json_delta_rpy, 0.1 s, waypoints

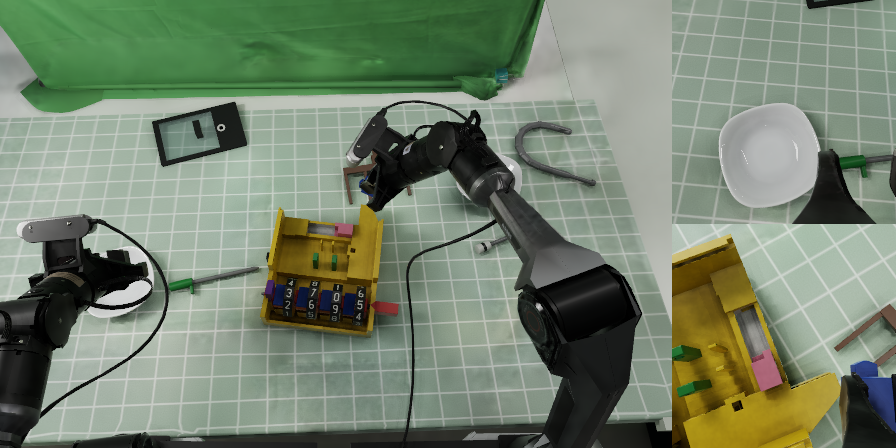R 431 -62 136, 25 44 -86, 88 -47 1, 20. L 263 326 197, 64 8 -77, 12 -99 0, 35. Camera -1 -1 860, 44 0 -90, 0 -100 0

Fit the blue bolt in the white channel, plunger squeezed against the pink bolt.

{"right": {"position": {"x": -26.4, "y": 66.7, "z": -22.3}, "rotation": {"roll": 0.0, "pitch": 0.1, "yaw": 12.5}, "grip": 0.00}, "left": {"position": {"x": 0.4, "y": 0.3, "z": -0.4}, "rotation": {"roll": -0.2, "pitch": 0.1, "yaw": -0.9}}}
